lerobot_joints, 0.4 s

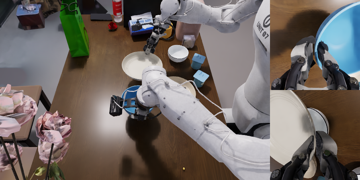R joints -75 -57 90 -104 -36 29 80, 444 -285 123, 41 32 -85, -25 -86 -44, 3. L joints 29 -69 -27 -79 23 46 -70, 488 75 109, 21 -16 -97, -1 -99 16, 5. Camera 492 497 819, 1 -61 -79, -100 -2 0
{"right_j1.pos": -74.8, "right_j2.pos": -57.1, "right_j3.pos": 90.2, "right_j4.pos": -103.5, "right_j5.pos": -36.4, "right_j6.pos": 29.1, "right_j7.pos": 80.0, "right_grip.pos": 3, "left_j1.pos": 29.5, "left_j2.pos": -68.8, "left_j3.pos": -27.3, "left_j4.pos": -78.8, "left_j5.pos": 23.1, "left_j6.pos": 46.2, "left_j7.pos": -70.1, "left_grip.pos": 4}

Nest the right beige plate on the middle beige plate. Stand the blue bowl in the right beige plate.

{"right_j1.pos": -79.4, "right_j2.pos": -52.4, "right_j3.pos": 87.1, "right_j4.pos": -109.3, "right_j5.pos": -29.9, "right_j6.pos": 20.8, "right_j7.pos": 80.8, "right_grip.pos": 0, "left_j1.pos": 29.5, "left_j2.pos": -68.8, "left_j3.pos": -27.3, "left_j4.pos": -78.8, "left_j5.pos": 23.1, "left_j6.pos": 46.2, "left_j7.pos": -70.1, "left_grip.pos": 0}
